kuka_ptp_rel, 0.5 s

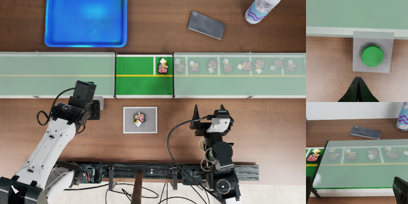R joints 13 12 8 -15 10 6, 243 -222 174, 95 4 -32, 2 -100 -6, 84. L joints -15 79 43 -44 -6 -16, 244 202 73, 19 5 -98, 4 -100 -4, 0. Camera 157 -17 998, 12 -2 -99, 2 -100 2

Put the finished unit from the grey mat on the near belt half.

R: PTP_REL {A1 18.85, A2 38.55, A3 22.24, A4 -13.97, A5 -3.98, A6 19.27}
R: GRIP(67.0)
L: PTP_REL {A1 4.81, A2 7.94, A3 9.80, A4 -13.02, A5 2.62, A6 4.39}
